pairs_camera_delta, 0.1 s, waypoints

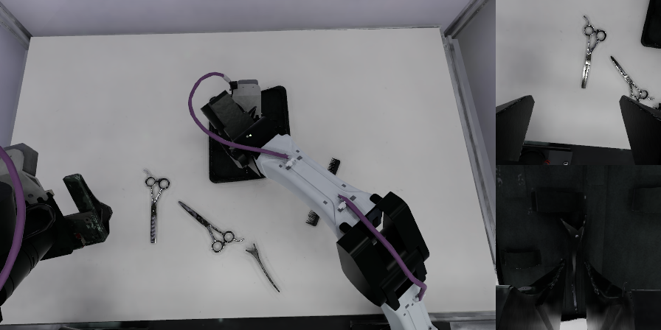R -7 -48 783, -2 -25 97, 100 -4 2, 17. L -268 80 526, -2 -40 91, 97 -23 -8, 87. Camera 761, 0 -29 -96

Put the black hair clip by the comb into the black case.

R: position x=+0 y=-6 z=-19 rotation rx=+0.5 ry=+0.4 rz=-0.7 grip=+2 | L: position x=+0 y=+0 z=+0
